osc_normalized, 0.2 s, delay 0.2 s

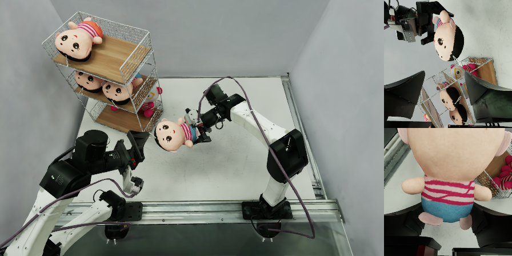R 272 7 191, -25 81 -53, 88 41 22, 78. L 160 166 321, 42 -72 -55, -25 49 -83, 86. Camera -156 7 968, 51 -1 -86, -1 -100 0

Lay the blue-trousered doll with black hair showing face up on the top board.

[0.001, 0.000, 0.000, 0.001, 0.003, 0.001, 0.12, -0.004, -0.003, 0.000, -0.004, -0.001, -0.007, -1.00]
